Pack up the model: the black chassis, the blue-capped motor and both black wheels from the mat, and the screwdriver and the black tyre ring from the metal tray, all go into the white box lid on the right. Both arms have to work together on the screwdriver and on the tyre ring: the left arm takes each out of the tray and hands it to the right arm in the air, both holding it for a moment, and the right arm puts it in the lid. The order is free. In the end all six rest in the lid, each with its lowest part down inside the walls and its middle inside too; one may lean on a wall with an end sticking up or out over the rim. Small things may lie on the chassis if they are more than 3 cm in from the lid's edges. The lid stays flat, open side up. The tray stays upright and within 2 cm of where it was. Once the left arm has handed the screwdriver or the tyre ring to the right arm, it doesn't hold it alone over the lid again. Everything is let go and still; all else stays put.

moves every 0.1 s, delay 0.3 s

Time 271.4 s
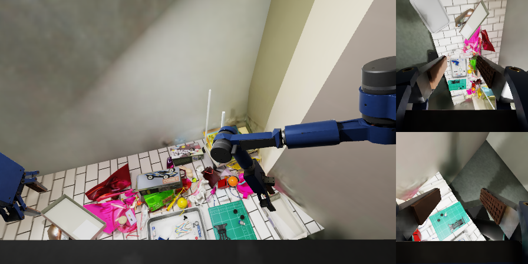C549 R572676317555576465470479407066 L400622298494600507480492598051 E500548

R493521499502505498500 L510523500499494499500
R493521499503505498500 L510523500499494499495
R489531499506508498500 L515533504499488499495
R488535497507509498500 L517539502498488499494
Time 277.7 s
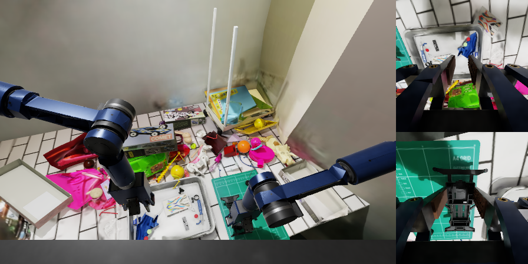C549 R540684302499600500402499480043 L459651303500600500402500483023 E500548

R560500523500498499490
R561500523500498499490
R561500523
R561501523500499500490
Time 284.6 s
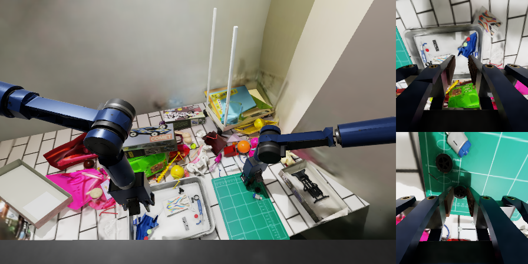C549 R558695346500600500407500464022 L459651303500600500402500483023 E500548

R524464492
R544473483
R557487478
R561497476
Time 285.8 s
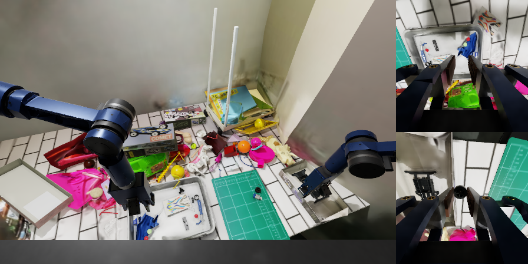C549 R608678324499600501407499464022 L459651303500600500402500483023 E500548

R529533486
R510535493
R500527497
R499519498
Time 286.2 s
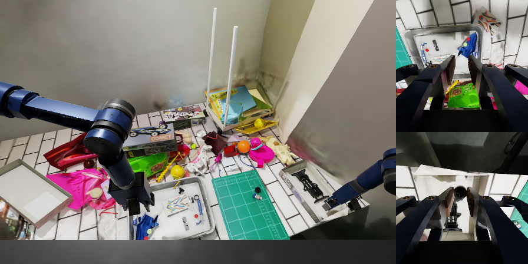C549 R629685315499600501407500464022 L459651303500600500402500483023 E500548

R499509499500499500514
R499503499499499500514
R500501500500500500511
hold
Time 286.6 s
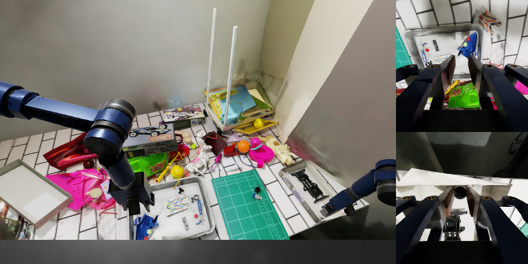C549 R630694314500600501407500464023 L459651303500600500402500483023 E500548

hold
hold
hold
hold
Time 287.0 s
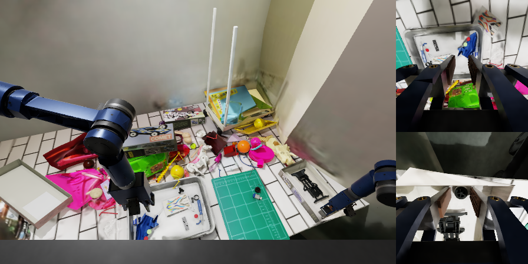C549 R630695314500600501407500464034 L459651303500600500402500483023 E500548

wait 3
R500494500
R500489500
R500476501
R500466501
R484464509500503500500
R468466515500506500500
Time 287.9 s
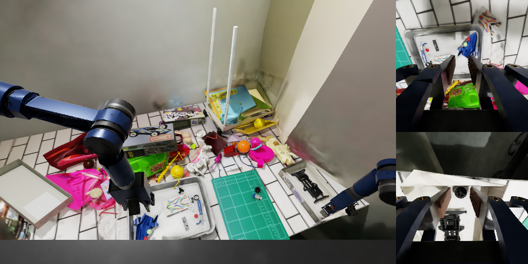C549 R630693314500600500407500464034 L459651303500600500402500483023 E500548

R452481520501507500500
R445495522501507500500
R440500522500507501500
R440499523500508501500
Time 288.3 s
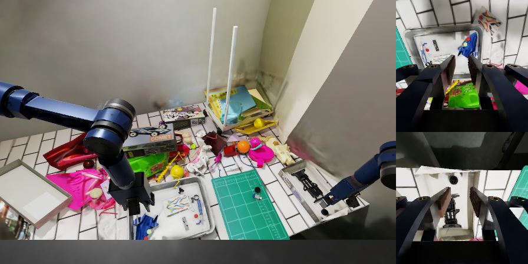C549 R621678317500600500404500471034 L459651303500600500402500483023 E500548

R440499523500507501500
R440499522500507500500
R441499521500507500500
R441499521501507501500
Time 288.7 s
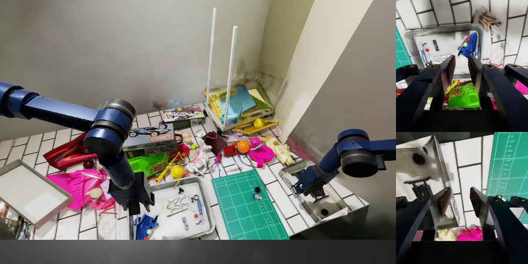C549 R598677326500600500401500483034 L459651303500600500402500483023 E500548

R452506517501506501500
R463513512500504500500
R480515506
R492513502
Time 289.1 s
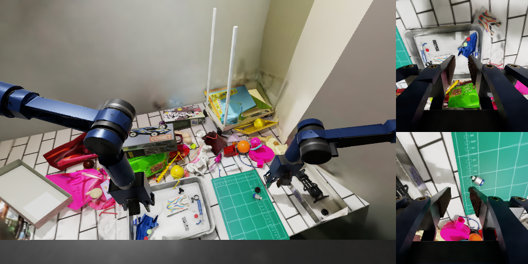C549 R574677335500600500400500495034 L459651303500600500402500483023 E500548

R499507500
R500502499
hold
hold
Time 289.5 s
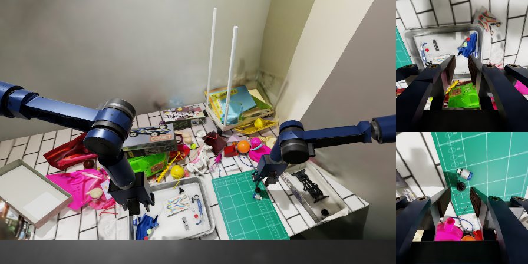C549 R567682338500600500400500498034 L459651303500600500402500483023 E500548

R500507500
R499513501500500501500
R499522500
R500530499
R500525497
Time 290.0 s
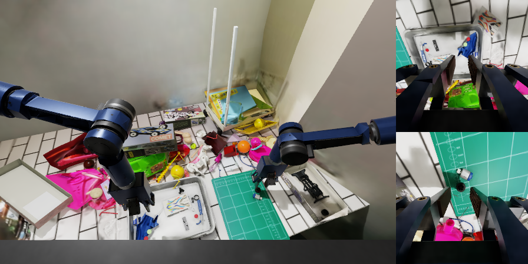C549 R567684338500600500400500498034 L459651303500600500402500483023 E500548

R500517498
R500508499500500500475
R500502499500500500475
R499500500500500500483
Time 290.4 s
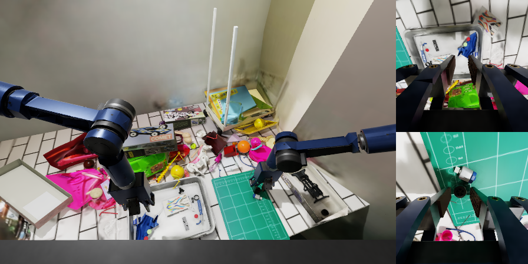C549 R567693338499600500400499498034 L459651303500600500402500483023 E500548

R500500500500500500488
R500500500500500500488
R500501500500500500488
hold
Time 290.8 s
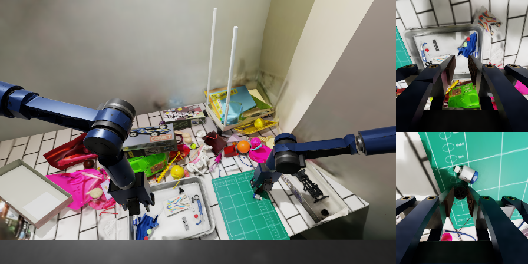C549 R567695338500600500400500498022 L459651303500600500402500483023 E500548

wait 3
R500494500
R500487500
R501473500
R503461500
R524464496501497500490
R544471490501493500490
R558485487500492500490
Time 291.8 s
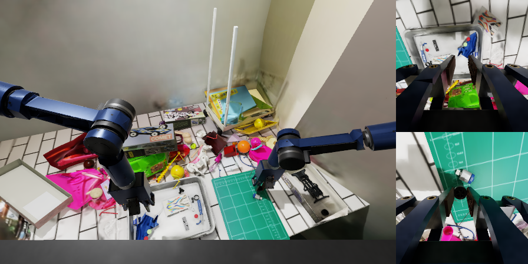C549 R567687337500600499400500498022 L459651303500600500402500483023 E500548

R563497485500491500490
R565501483500491499490
R565501483500492499490
R565501482500492499490
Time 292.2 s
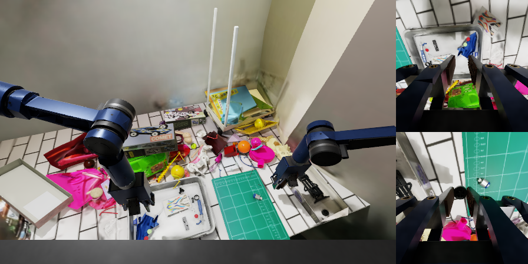C549 R582677334499600500401499488022 L459651303500600500402500483023 E500548

R566501482500491499490
R558514484500492499490
R550527486500495499490
R528533490
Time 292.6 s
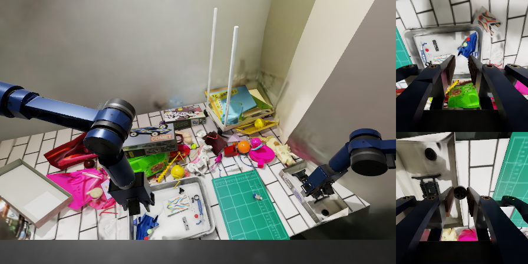C549 R611678326499600501404499471022 L459651303500600500402500483023 E500548

R510534495
R500527497
R499518498
R500509499500499500514
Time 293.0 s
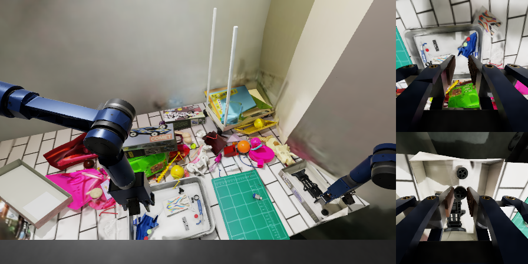C549 R627688321500600501406500465022 L459651303500600500402500483023 E500548

R500503499500500500514
R500500500500500500512
hold
hold
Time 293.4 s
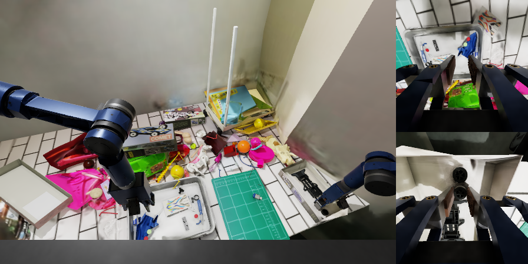C549 R627694321500600501407500464023 L459651303500600500402500483023 E500548

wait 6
R500494500
R500487500
R498471501
R496457501
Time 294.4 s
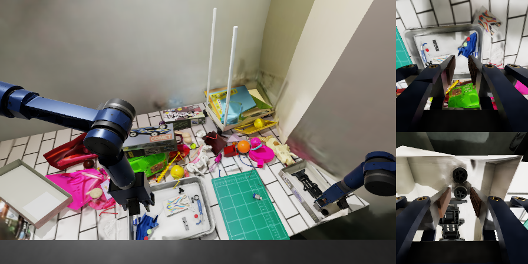C549 R627694321500600500407500464034 L459651303500600500402500483023 E500548

R476465506500492500500
R458477509500483500500
R440489510500478501500
R433497510501476501500
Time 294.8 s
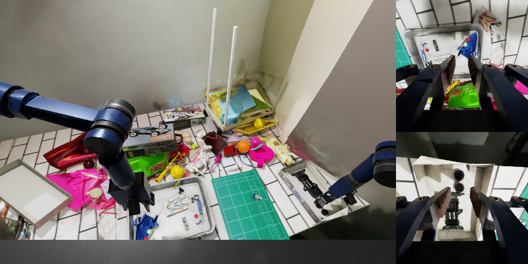C549 R625682321500600500407500462034 L459651303500600500402500483023 E500548

R430499510501476501500
R431499509500476500500
R430499510500475500500
R429499509500475501500
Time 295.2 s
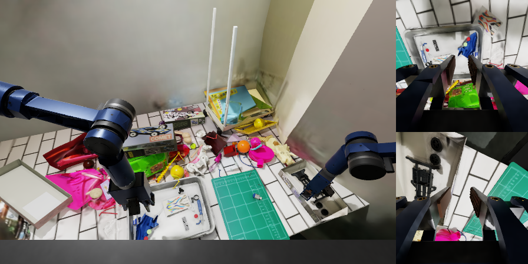C549 R601677324500600500424500435034 L459651303500600500402500483023 E500548

R441505507500480501500
R454511506500484500500
R474514503500491500500
R489515500
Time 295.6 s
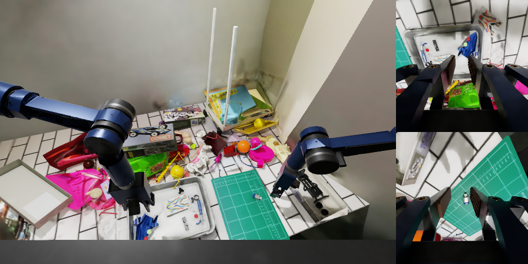C549 R574677329500600500452500412034 L459651303500600500402500483023 E500548

R498509499
R499503499
hold
hold
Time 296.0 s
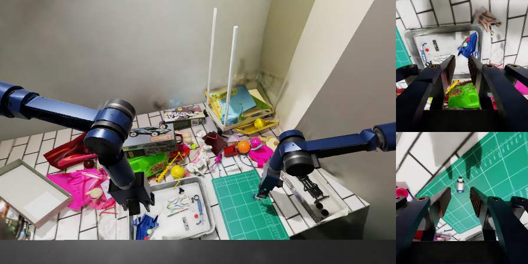C549 R564682330500600500462500408034 L459651303500600500402500483023 E500548

R501506500
R501512501
R501521500
R501528499
R500524499
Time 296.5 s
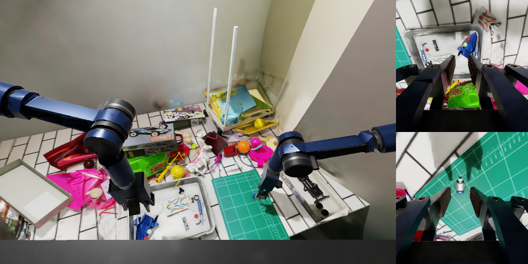C549 R564684330500600500462500408034 L459651303500600500402500483023 E500548

R500517498
R500508499499500500473
R500502499499500500473
R500500500500500500483
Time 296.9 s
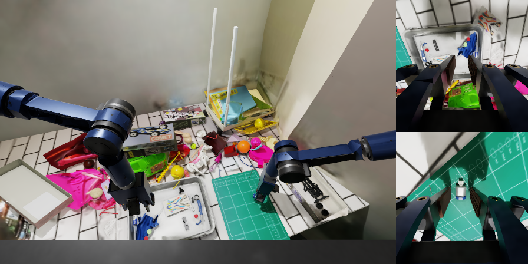C549 R565693331500600500462500408034 L459651303500600500402500483023 E500548

R500500501501500500489
R500501500500500500489
R500501500500501500489
hold
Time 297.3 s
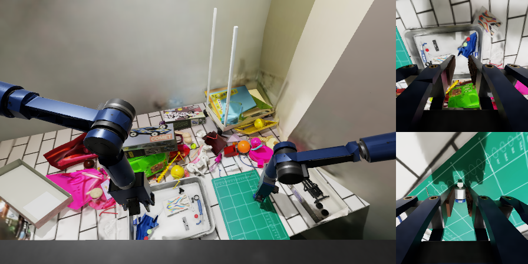C549 R565695330500600500462500408019 L459651303500600500402500483023 E500548

hold
hold
hold
R500494500 L504503502
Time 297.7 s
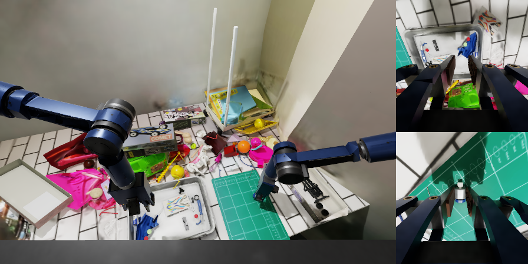C549 R565695331500600500461500408019 L459651303500600500402500483023 E500548

R500487500 L509505503
R502472501 L520511505
R503459500 L529517508
R522464500500506500490 L540523510
R540473498500513500490 L547527512
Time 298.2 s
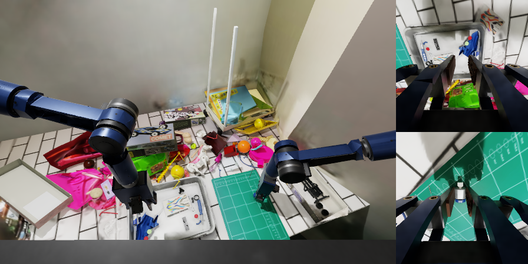C549 R565691330500600500461500408019 L461653305500600500402500482023 E500548

R556486496501518500490 L550529512
R564497495501519500490 L550529511
R569501493500520499490 L550529511
R569501493500521499490 L550529511
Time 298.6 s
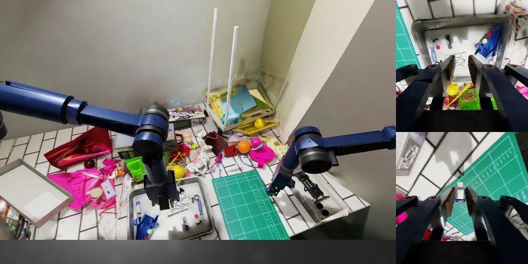C549 R576678329500600500450500413019 L479662311500600500402500482023 E500548

R569501493500520500490 L538529508
R568501492500520500490 L527529504
R568501492499521499490 L514522501
R568501492499521499490 L505515498
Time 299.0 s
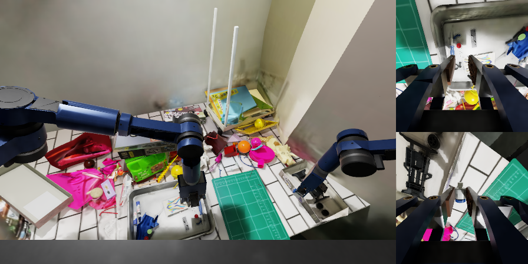C549 R603677326499600501427500432019 L499675316500600500402500482023 E500548

R557512494500517499490 L501508500
R546525494500513499490 L500503499
R524533495500507500490
R508535497
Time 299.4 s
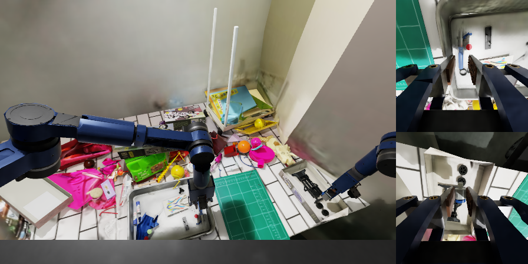C549 R630679323499600500410499456019 L504683317500600500402500482023 E500548

R500527497
R500519498
R500509499499500500514
R499503499499500500514
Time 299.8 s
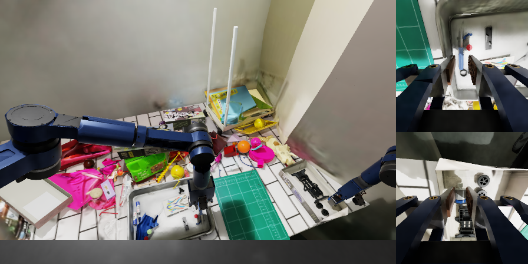C549 R639691322499600501407500464019 L504683317500600500402500482023 E500548

R499500500500500500512
hold
hold
hold
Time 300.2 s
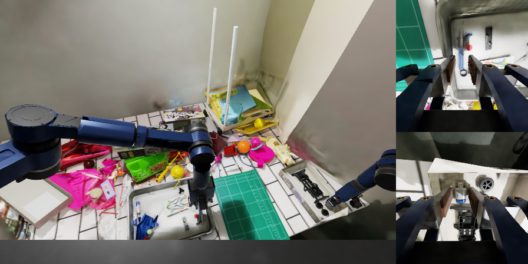C549 R639695321499600500407499464030 L504683317500600500402500482023 E500548

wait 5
R500494500 L500506501
R500487500 L500512501
R501471501 L500521500
R500458501 L500529499
R485457504499501505500 L500524498
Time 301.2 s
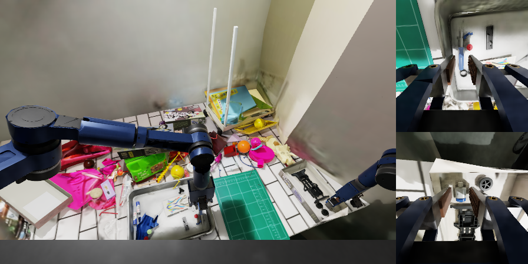C549 R639693321499600500407499464031 L504685317500600500402500482023 E500548

R470460507498501510500 L500516498
R452472510496502515500 L500508499500500500477
R439484511494502519500 L500503499500500500477
R433489511494502521500 L500500500500500500487
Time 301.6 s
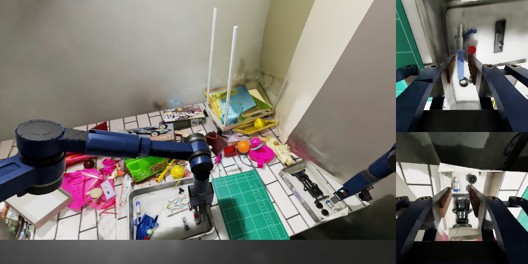C549 R634677321494600498407494465031 L504694317500600500402500482023 E500548

R433489511494502521500 L500500500500500500488
R434489510494502521500 L500500500500500500488
R434489509494502521500
R434489509493502521500
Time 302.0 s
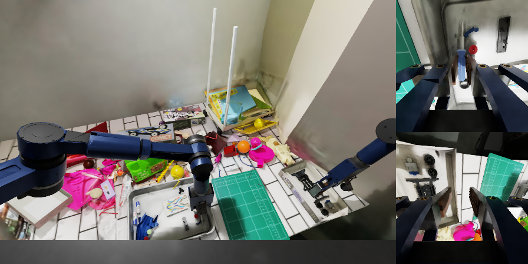C549 R609670325466594490412465469032 L504695317500600500402500482013 E500548

R434489509493502521500
R434490509493502520500
R434490508493502520500
R442491506494502518500
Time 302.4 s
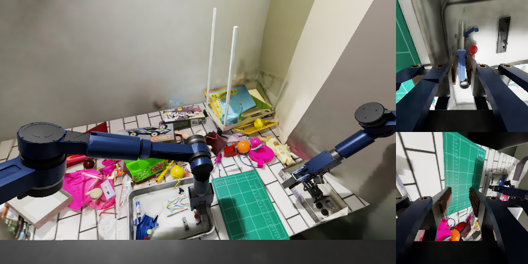C549 R581665329438577483427436476032 L504695317500600500402500482013 E500548

R451493505495501515500
R467495503496501510500
R479497501497501507500
R490499501499500503500
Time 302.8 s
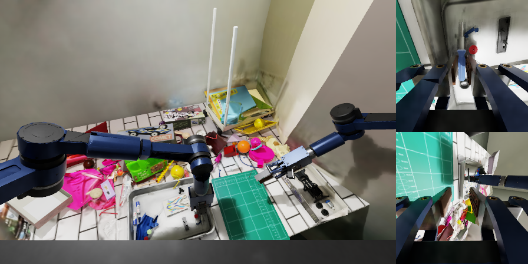C549 R555660333419555479447416485032 L504695317500600500402500482013 E500548

R497501500
hold
hold
L500495500
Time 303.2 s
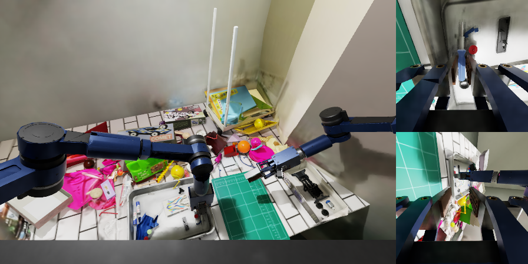C549 R547659333415547478454412488032 L504695317500600500402500482013 E500548

L499490500
L499477501
L499466501
L506457503501500499490
L514453505502500497490
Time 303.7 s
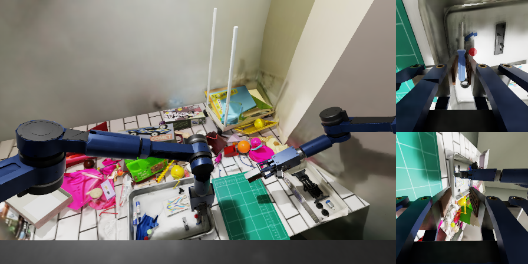C549 R547659333415547478454412488032 L505692316500600500401500483013 E500548

L529465508504499485490
L542478510506497473490
L546484511507497471490
L550486511507497472490
